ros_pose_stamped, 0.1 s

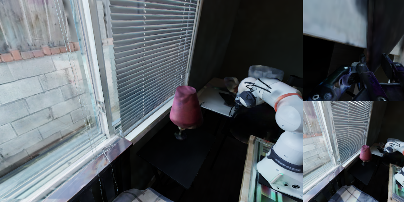R 816 211 8, 72 27 -64, 60 22 77, 28. Camera -692 251 781, 71 48 -52, 58 -82 4
pose: {position: {x: 0.8160, y: 0.2111, z: 0.0078}, orientation: {x: 0.516, y: 0.744, z: 0.350, w: 0.239}}
gripper: {position: 0.0281}

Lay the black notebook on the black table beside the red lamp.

pose: {position: {x: 0.8137, y: 0.2108, z: 0.0112}, orientation: {x: 0.513, y: 0.748, z: 0.348, w: 0.236}}
gripper: {position: 0.0000}
